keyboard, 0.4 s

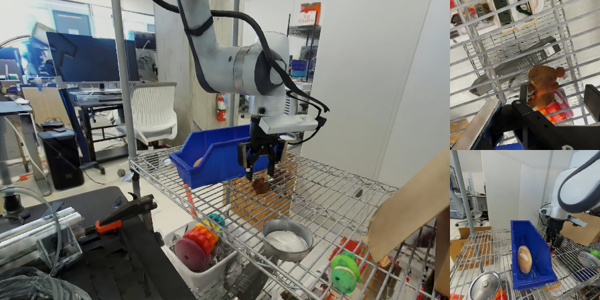R 105 281 566, -1 100 -3, -91 -2 -42, 65. Camera 333, 1 35 94, 100 -3 0

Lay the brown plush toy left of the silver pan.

> f16
